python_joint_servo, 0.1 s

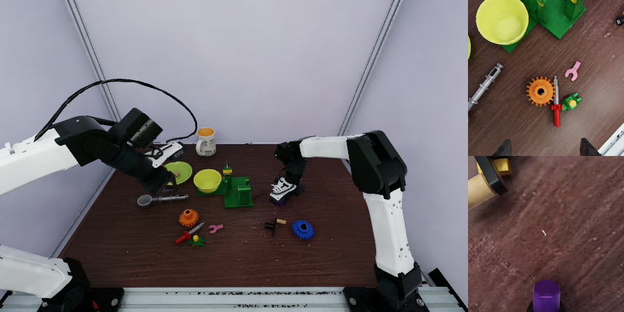R joints 27 125 92 -62 -13 -108, 333 -196 24, -18 16 -97, 72 69 -2, 16. L joints -45 74 77 -64 1 -1, 219 182 244, 33 -35 -88, -69 -72 2, 51. Camera -171 6 665, 77 -1 -63, 0 -100 1
right.servo_j([0.470, 2.182, 1.608, -1.077, -0.228, -1.887])
right.gripper.move(0.016)
left.servo_j([-0.781, 1.292, 1.340, -1.109, 0.019, -0.017])
left.gripper.move(0.051)

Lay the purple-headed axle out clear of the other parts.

right.servo_j([0.467, 2.197, 1.596, -1.055, -0.272, -1.922])
right.gripper.move(0.000)
left.gripper.move(0.050)
